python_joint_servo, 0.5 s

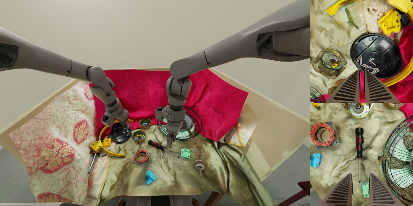R joints 42 -20 -126 -98 123 -61 -12, 285 -67 93, 0 0 -100, 86 -51 0, 44. L joints -45 42 141 -94 55 -38 -13, 430 212 77, 27 -12 -96, 43 91 0, 10. Base. Camera -118 25 614, 84 0 -54, -1 -100 0
right.servo_j([0.737, -0.355, -2.199, -1.710, 2.149, -1.056, -0.209])
right.gripper.move(0.044)
left.servo_j([-0.786, 0.728, 2.465, -1.636, 0.964, -0.666, -0.232])
left.gripper.move(0.010)
base.move(0.000, 0.000, 0.000)

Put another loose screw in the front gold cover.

right.gripper.move(0.045)
left.servo_j([-0.742, 0.723, 2.469, -1.624, 0.969, -0.624, -0.234])
base.move(0.000, 0.000, 0.001)
